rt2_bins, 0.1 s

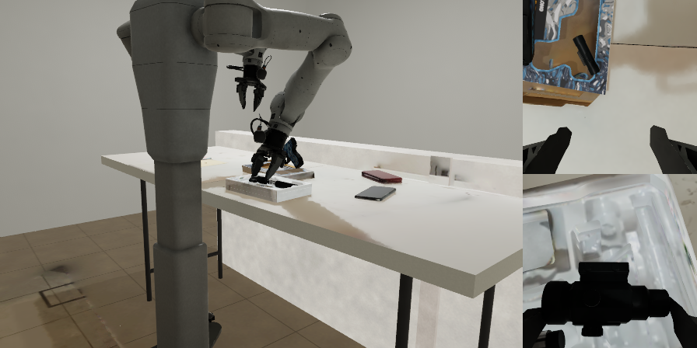R 252 -52 30, -48 3 -88, 23 97 -9, 81. L 458 204 251, -22 -13 -97, -97 11 21, 57. Camera -651 -938 282, 71 69 -18, 70 -72 0

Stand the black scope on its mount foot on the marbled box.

0 128 128 128 129 129 129 127 128 128 128 128 128 128 74
